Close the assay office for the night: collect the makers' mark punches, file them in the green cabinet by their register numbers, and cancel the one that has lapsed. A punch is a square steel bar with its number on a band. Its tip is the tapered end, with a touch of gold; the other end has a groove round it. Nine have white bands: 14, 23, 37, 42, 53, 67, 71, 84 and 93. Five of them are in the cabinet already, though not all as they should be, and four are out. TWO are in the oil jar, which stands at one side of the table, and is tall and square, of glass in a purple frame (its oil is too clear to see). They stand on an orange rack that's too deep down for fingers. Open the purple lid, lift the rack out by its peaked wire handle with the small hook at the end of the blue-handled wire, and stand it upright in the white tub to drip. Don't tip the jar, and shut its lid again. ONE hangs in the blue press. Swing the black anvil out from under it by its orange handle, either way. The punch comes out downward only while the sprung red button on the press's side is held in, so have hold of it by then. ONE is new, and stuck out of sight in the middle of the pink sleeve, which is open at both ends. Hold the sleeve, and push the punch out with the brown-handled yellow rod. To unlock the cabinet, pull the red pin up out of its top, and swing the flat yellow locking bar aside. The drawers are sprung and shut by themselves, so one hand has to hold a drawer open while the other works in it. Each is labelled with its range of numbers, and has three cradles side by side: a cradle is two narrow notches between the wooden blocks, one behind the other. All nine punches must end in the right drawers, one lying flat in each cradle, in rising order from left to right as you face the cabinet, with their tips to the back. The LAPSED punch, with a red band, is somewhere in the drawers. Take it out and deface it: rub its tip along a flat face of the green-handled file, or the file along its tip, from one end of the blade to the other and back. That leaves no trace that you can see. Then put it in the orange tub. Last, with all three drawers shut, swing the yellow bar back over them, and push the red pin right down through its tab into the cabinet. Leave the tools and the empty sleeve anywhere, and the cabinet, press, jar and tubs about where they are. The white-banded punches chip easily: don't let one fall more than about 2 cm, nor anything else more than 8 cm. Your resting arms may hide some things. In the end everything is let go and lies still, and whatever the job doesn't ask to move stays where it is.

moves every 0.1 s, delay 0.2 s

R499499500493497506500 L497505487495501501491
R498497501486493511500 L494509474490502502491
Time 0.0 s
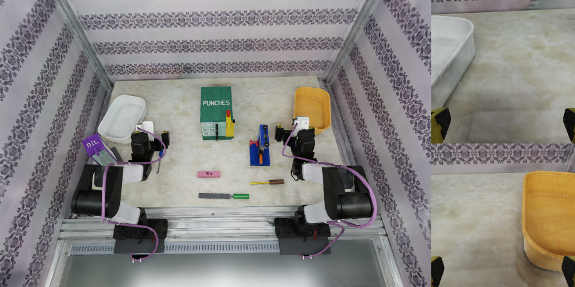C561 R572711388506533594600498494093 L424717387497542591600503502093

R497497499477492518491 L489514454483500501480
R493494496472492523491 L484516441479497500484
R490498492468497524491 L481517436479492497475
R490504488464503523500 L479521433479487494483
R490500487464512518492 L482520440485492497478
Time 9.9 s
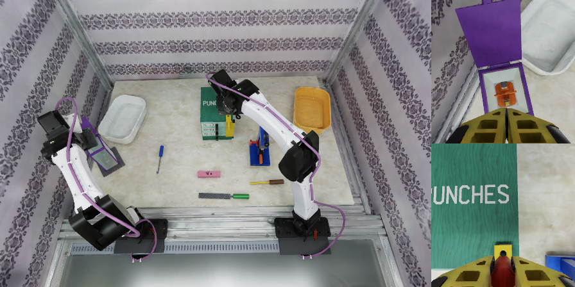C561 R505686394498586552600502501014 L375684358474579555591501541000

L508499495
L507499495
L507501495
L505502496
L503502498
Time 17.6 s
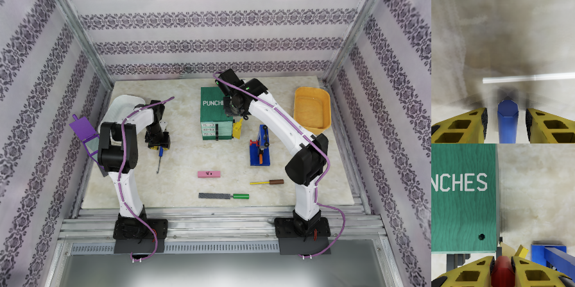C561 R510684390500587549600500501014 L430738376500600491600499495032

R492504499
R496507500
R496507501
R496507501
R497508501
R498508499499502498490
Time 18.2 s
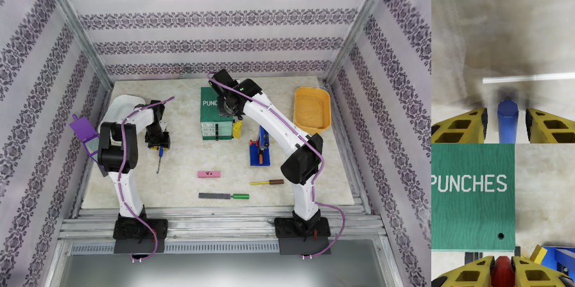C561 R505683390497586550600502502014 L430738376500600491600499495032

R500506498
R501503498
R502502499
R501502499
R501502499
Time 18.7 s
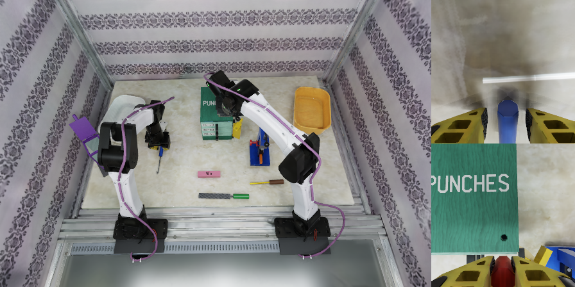C561 R505684390499586550600501501014 L430738376500600491600499495032

hold
hold
hold
L500500500500500500469
L500500500500500500469
L500500500500499500487
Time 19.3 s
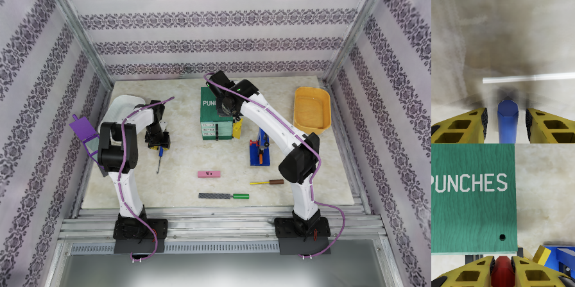C561 R505684390500587550600500500014 L430738376500600491600499495023

L500500500500500500487
L500500500500500500487
R499500510503498504490 L497484499500499500490
R498497519507496508490 L495467498500498500490
R497503521505496507490 L493456495501497501490
R495502520505497507490 L491447495503497502490
R497494514504499505490 L479441500515493507490
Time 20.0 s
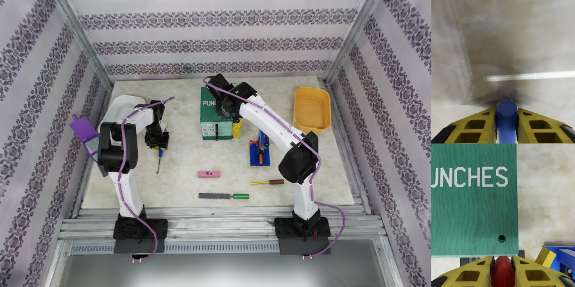C561 R505688390501587549600499501014 L430737376500600490600499495014

R499497506501501501490 L466440505525489511490
R500497504 L452434505535483514490
R500497505 L443431508541478515490
R501495506 L440427510546476513490
R501493505 L440424513548476510490
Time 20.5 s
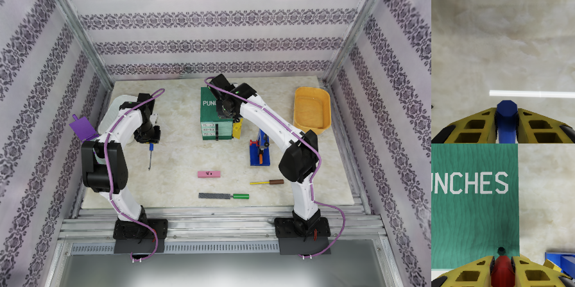C561 R505692393500587549600499502014 L422716373492599513600508503014

R500493505 L442423512549477508490
R501493505 L444420512550478506490
R500493505 L448421511550478503490
R500496503 L451419511551478500490
R501499502 L453417510552480497490
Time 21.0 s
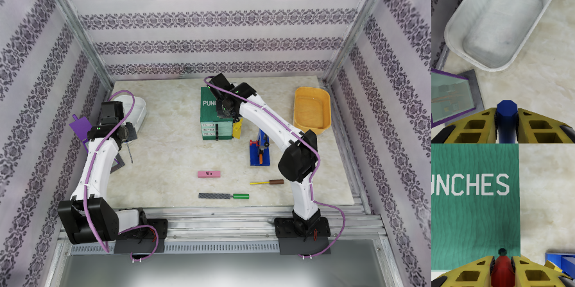C561 R505691393499587550600500502014 L401691371473578556594508534014

R502501501 L454414509554483496490
R502501501 L454408506553491508490
R502501501 L455402504551497520490
L460412501538500533490
L466422499527501542490
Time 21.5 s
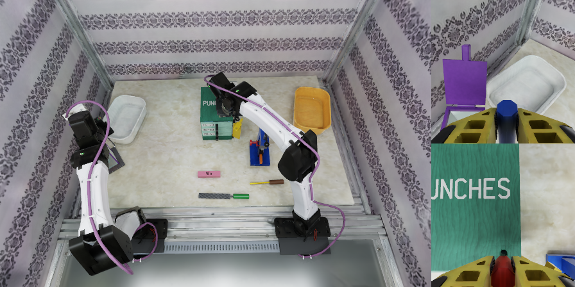C561 R505690394499586550600500501014 L382671369455543578582485555014

L477449500517501537490
L484472499512500529490
L490495500508499515490
L492510501506497504490
L493500501507497502490
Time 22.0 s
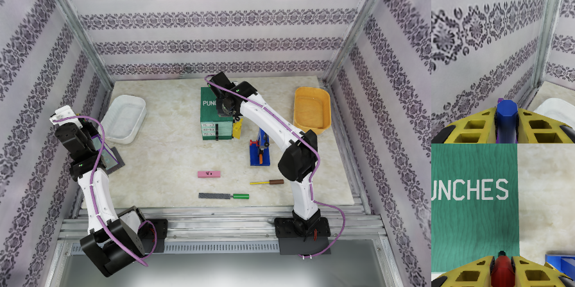C561 R505690394499586550600500501014 L370663369445515582583501555014

L493488501508498502490
L494476500510498504490
L494472501511498504490
L495472501511498504490
L495472501511498504490
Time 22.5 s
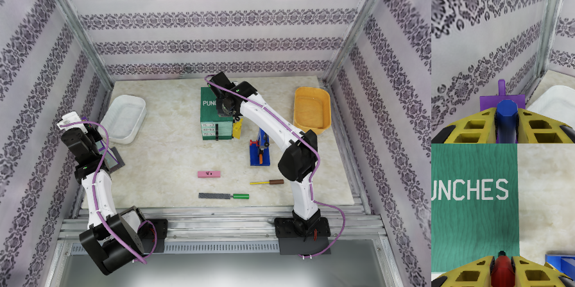C561 R505690394499586550600500501014 L370672369445520581583503555014

L495474501510498504490
L495477500509499504490
L496482500507499503490
L497487500504499502490
L500492501
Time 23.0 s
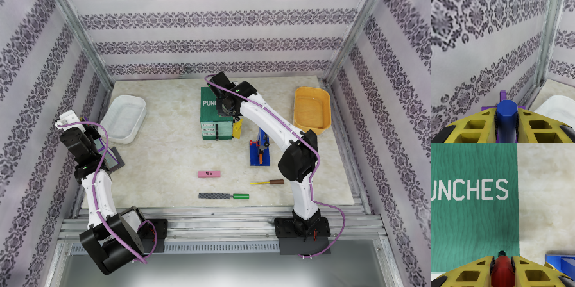C561 R505690394499586550600500501014 L369668369444513582583501556014

L500495501
L500496501
L500497500
L501500500
hold
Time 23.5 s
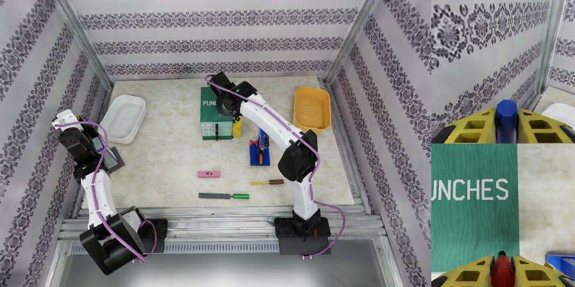C561 R505690394499586550600500501014 L368665369443509582582500557014

L501502500
L500502500
L500502500
L501502500
L501502500
L501502500
L500502500
L500502500
L500502500
L500502500
L500503500
L500502500
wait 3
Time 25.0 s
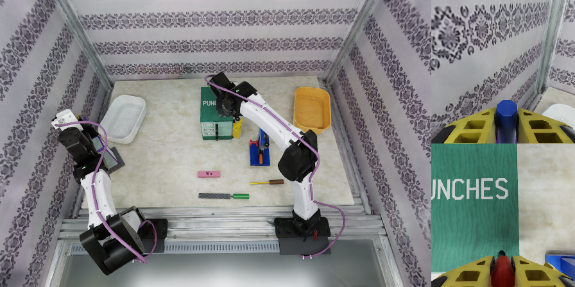C561 R505690394499587550600500501014 L368665369443510582582500557014

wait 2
R499503500 L500509501
R499507501499500500490 L499518502500501500490
R499510502498500499490 L500524501502501501490
R497511503 L501528501503502502490
R497514504498500499490 L502529500504502503490
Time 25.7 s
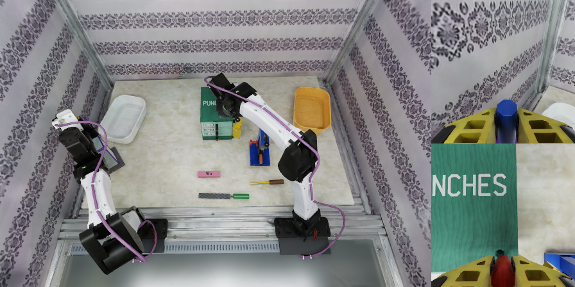C561 R505692393500587549600499501014 L368666369443510582582500557014

R496520504497500498490 L502525500505502503490
R496519504497500498490 L502533500503501502490
R496519504497500498490 L502542500
R496519504497500498490 L502547499496501497490
R496519504497500498490 L502549498493501496490
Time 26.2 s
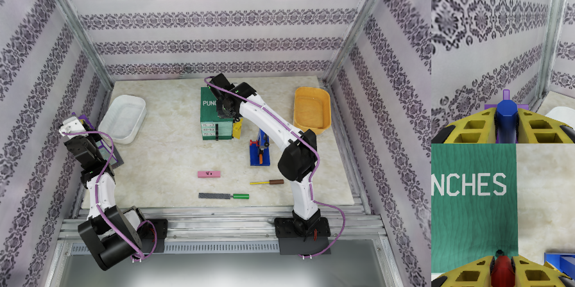C561 R505692393500587549600499501014 L368671369443500582582500557015

R497519504497500498490 L502553498491501494490
R496519504497500498490 L504537497495501497490
R496519504497500498490 L504519496
R497519504497500498490 L505521495499501499490
R496519504497500498490 L504521495
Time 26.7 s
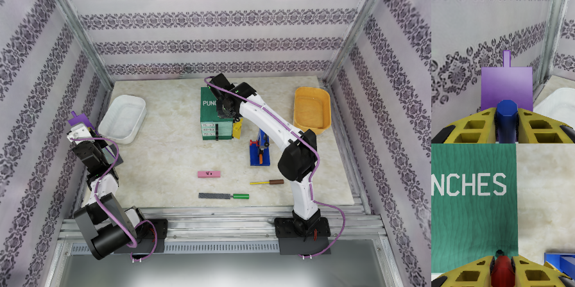C561 R505692393500587549600499501014 L368684370443508582582500557015

R496519504497500498490 L504520495497501498490
R496519504497500498490 L504520496497501498490
R497519504497500498490 L504518496497501498490
R496519504497500498490 L504516496497501499490
R496519504497500498490 L504514496
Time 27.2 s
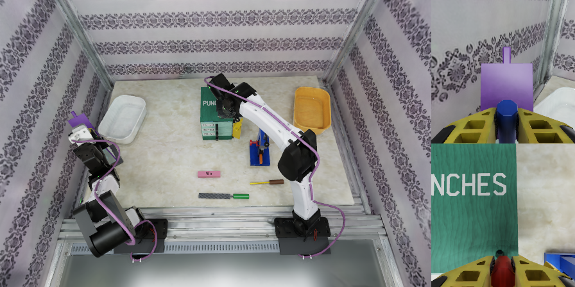C561 R505692393500587549600499501014 L368686370443507582582500557015

R496519504497500498490 L503510497
R496519504497500498490 L502503499
R496519504497500498490 L501498500
R496519504497500498490 L501496501
R496519504497500498490 L501497501
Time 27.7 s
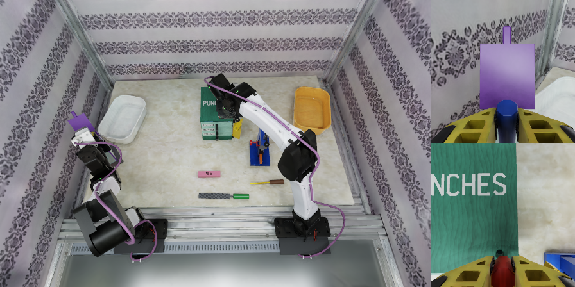C561 R505692393500587549600499501014 L368691368443511582582500557015

R496519504497500498490 L501498501
R496519504497500498490
R496519504497500498490
R496519504497500498490
R496519504497500498490
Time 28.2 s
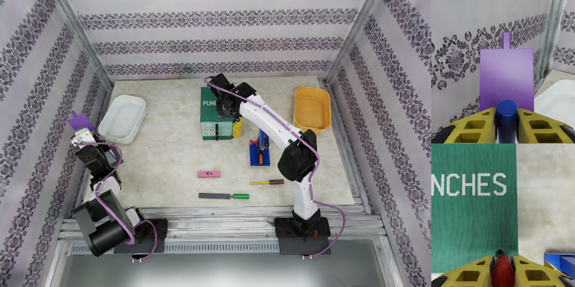C561 R505692393500587549600499501014 L369690369443509582582500557015

R495507501499499500490 L504501495
R493496498501498502490 L507502490498499499490
R494489497502498502490 L508500488500500499490
R495483495503498503490 L507496489
R499476495504499503490 L504501493
R502469494505500504490 L503505496
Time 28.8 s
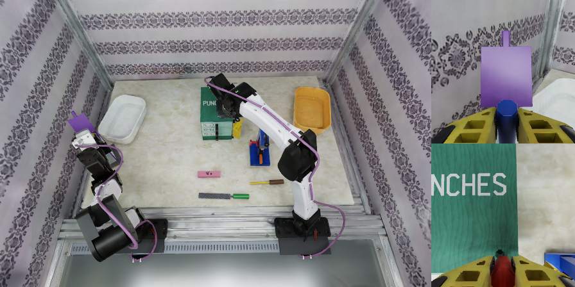C561 R505692393500587549600499501014 L370689366444508582582500557015

R504466491505502503490 L501507497497500498490
R506464488505503502490 L501507497497500498490
R501469487503501501490 L502507497497500498490
R495474487502498500490 L503507498497500498490
R494476489502498500490 L502506498498500498490
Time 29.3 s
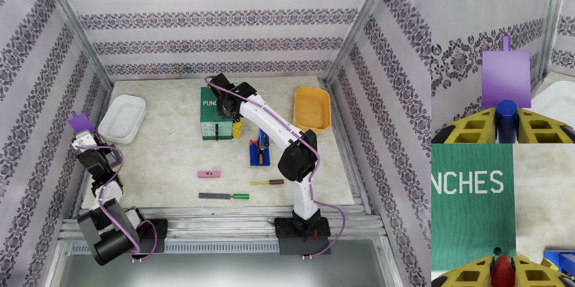C561 R506691393501588548600499499014 L371688365444507582583500556015

R496480491502498500490 L500506498
R498484493 L500506499
R499487494 L500505499
R499487495 L500502500
R498487496
